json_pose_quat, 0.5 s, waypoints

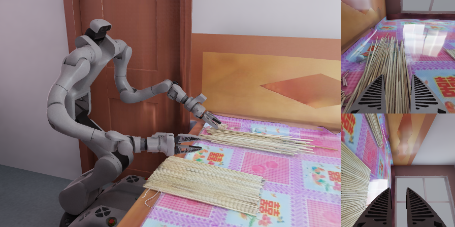R 643 -234 209, 92 39 0, 0 0 100, 39. L 622 274 108, 84 0 -54, 0 -100 0, 70. Base. Camera 991 -1537 847, -33 88 -34, 94 35 0
{"right": {"position": [0.643, -0.234, 0.209], "rotation": [0.391, 0.392, 0.588, 0.589], "gripper": 0.039}, "left": {"position": [0.622, 0.274, 0.108], "rotation": [0.002, 0.878, 0.000, 0.480], "gripper": 0.070}, "base": [0.000, 0.000, 0.000]}

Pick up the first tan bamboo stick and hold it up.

{"right": {"gripper": 0.040}, "base": [0.024, -0.006, 0.002]}
